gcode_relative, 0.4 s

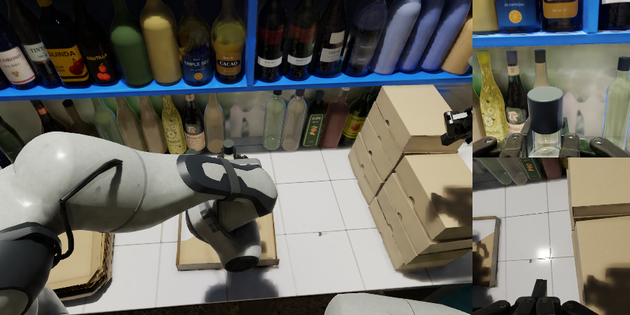R 330 -460 481, 31 13 -94, 0 -99 -14, 0. L 468 -10 284, 98 6 -20, 6 -100 0, 29. Camera -110 -21 962, 64 -1 -77, -2 -100 0

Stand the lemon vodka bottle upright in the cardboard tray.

T1 G91 G1 X0.0 Y0.0 Z0.0 A0.0 B0.0 C0.0 S0.2
T2 G91 G1 X0.4 Y-0.1 Z-23.2 A0.0 B0.0 C0.0 S0.0
